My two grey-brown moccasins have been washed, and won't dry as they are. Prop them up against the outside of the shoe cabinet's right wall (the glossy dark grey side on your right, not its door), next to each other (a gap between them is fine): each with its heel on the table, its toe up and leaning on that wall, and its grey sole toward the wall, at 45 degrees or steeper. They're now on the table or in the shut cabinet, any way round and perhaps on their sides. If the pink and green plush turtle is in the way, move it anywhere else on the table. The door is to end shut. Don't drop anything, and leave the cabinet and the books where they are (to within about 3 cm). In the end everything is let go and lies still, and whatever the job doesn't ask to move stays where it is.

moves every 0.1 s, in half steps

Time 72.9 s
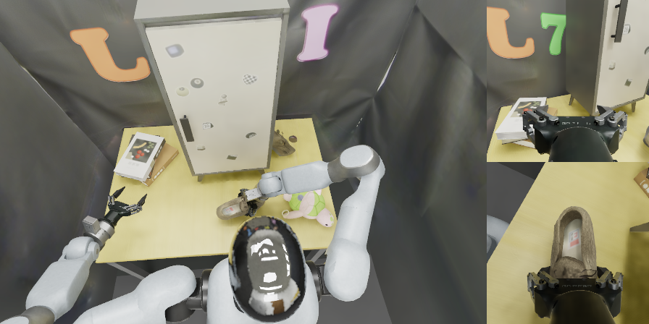C558 R492809378457590510461472588089e594685360 L387748376532527591594500467101e376670236

R518486535557460506490
R520486537556460504490e527488486
R522488535554460504490e527496486
R520486537554462504490
R526486534556462504490
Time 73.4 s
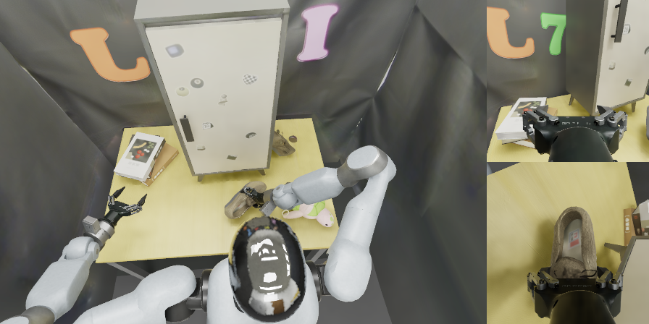C558 R496805388444575536438434541089e599682357 L387748376532527591594500467101e376670236

R526482536556462504490
R532482536556462502490
R535478538556462500490e525506488
R539476539556462498490e531510486
R541476539556462500490
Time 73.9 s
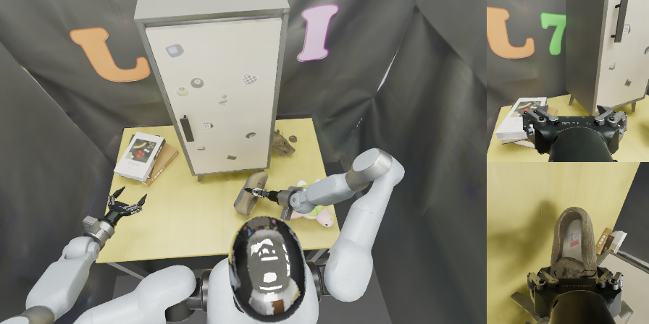C558 R503799396426551544436427478089e604683355 L387748376532527591594500467101e376670236

R542476535556460498490
R548476533556460494490
R550472533556460494490e535510482
R553468537558460492490e546514473
R557466542558464492490
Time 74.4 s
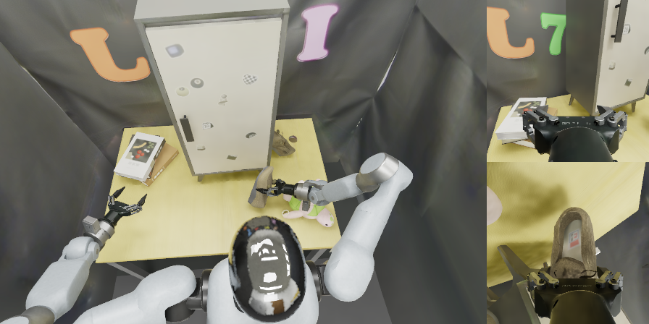C558 R514793400412535533453455424089e610685351 L387748376532527591594500467101e376670236

R563464546555462488490
R574468551555460484490e533504478
R589474578547470477490e540506471
R599478602536482476490
R596484610528482466490
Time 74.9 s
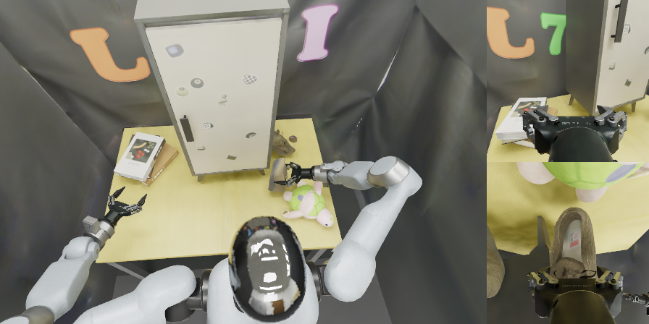C558 R534789413411542520476494403089e614685348 L387748376532527591594500467101e376670236

R592490616521484458490e490494507
R590496616515484449490e477494516
R588496618510484445490
R550520595505486448490
R515540575503488454490
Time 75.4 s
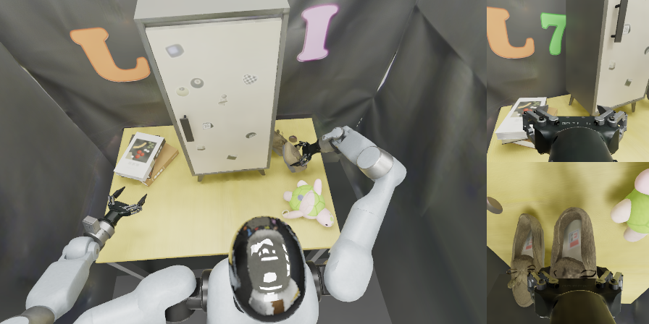C558 R553792436433573513490508401089e604682354 L387748376532527591594500467101e376670236

R476544530500492474490
R451530509501498492490e475514514
R468512500e496508502
R480498501
R496492506
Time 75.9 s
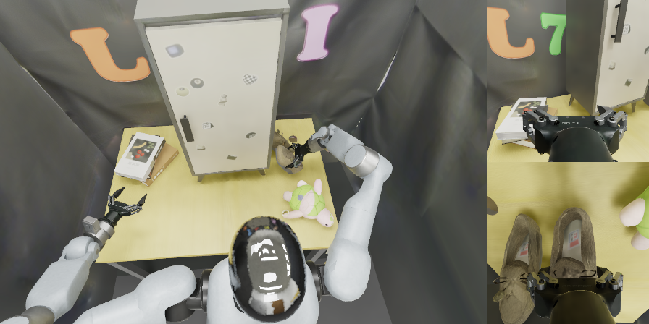C558 R548801438442581510495508400089e597685359 L387748376532527591594500467101e376670236

R497490508
R497492508
R496492506
R496492506
R496494504
R498496502
hold
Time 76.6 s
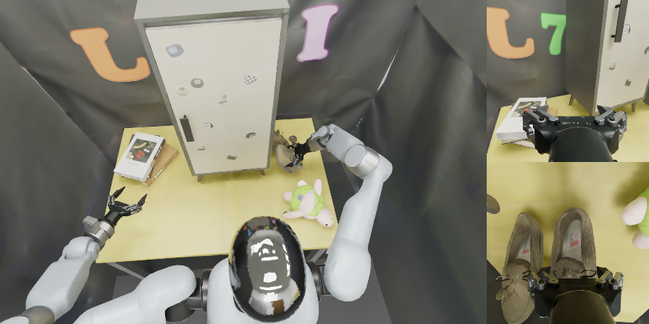C558 R547800439442580510495509401089e596685359 L387748376532527591594500467101e376670236

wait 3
R488508499
R476516500
R472518496
R475518492
R480516493
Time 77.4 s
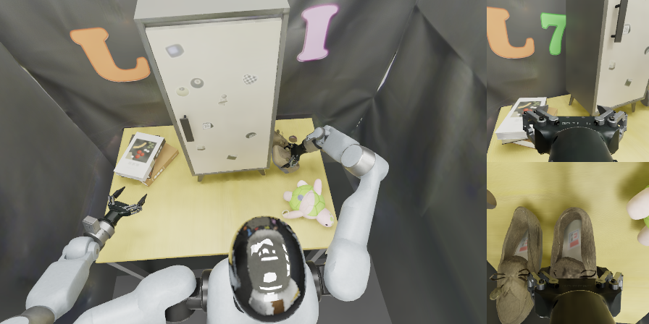C558 R542802439442580511495509401089e594686360 L387748376532527591594500467101e376670236

R478514493
R486510495
R494506496
R498504496
R498504496
R498504498
R500504498
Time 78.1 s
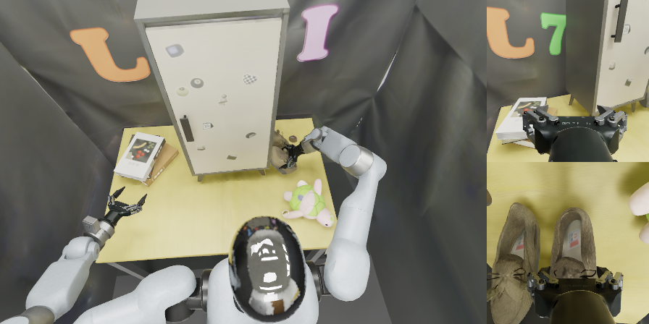C558 R540804439442580510495509401089e593687361 L387748376532527591594500467101e376670236

hold
hold
R500498500500498500514
R500498500500498500513
R500500502500500500511
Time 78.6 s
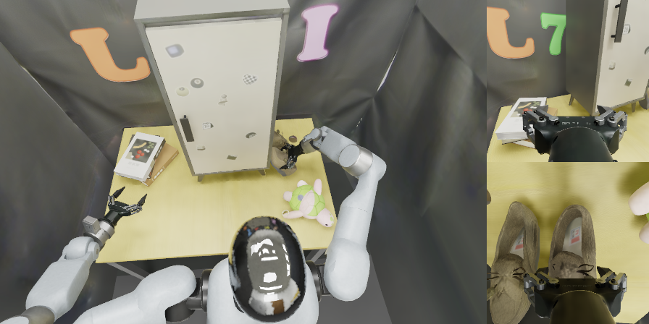C558 R540804439441580510495509401099e593687361 L387748376532527591594500467101e376670236

hold
hold
hold
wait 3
R510488497
R518476497
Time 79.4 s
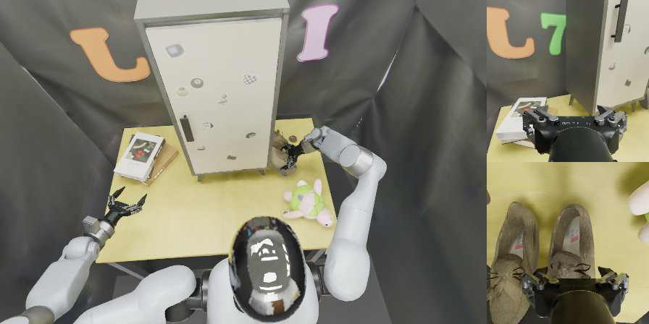C558 R540803438441580510495509400101e594686360 L387748376532527591594500467101e376670236

R528462498
R532458498
R544444495
R554430492
R550434497
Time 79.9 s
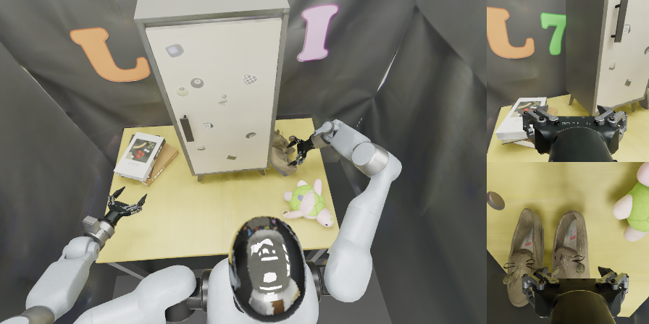C558 R550789437441580510495509400101e600678356 L387748376532527591594500467101e376670236

R538448497
R520474495
R508492497
hold
hold
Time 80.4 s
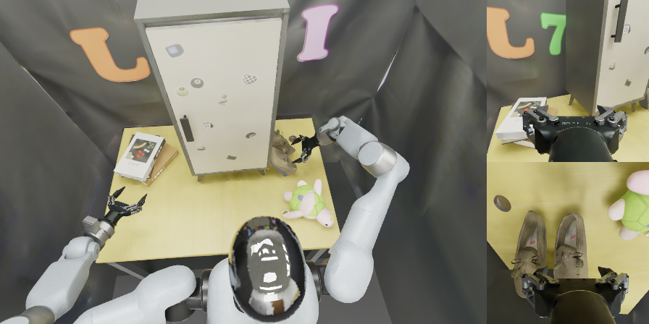C558 R553785436441580510495509400101e602674354 L387748376532527591594500467101e376670236

hold
hold
hold
hold
hold
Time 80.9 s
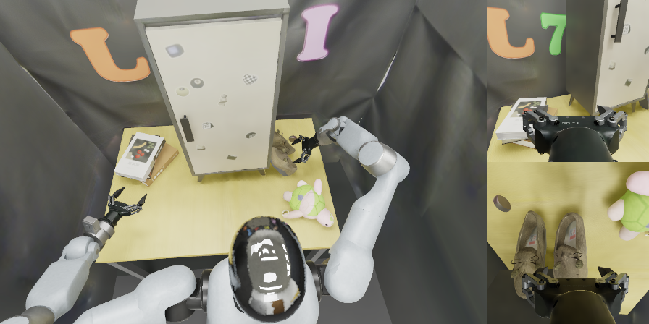C558 R553785436441580510495509400101e602674354 L387748376532527591594500467101e376670236

hold
hold
hold
hold
hold
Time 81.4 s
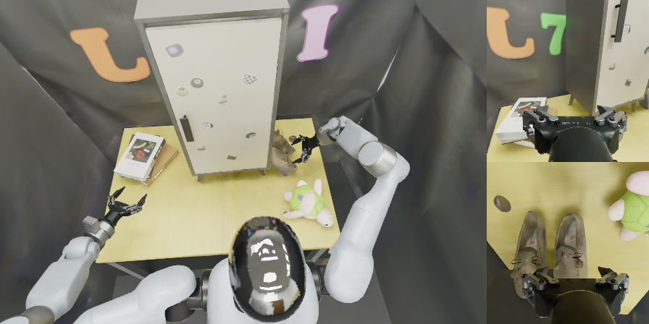C558 R554785436441580510495509400101e602674353 L387748376532527591594500467101e376670236

done
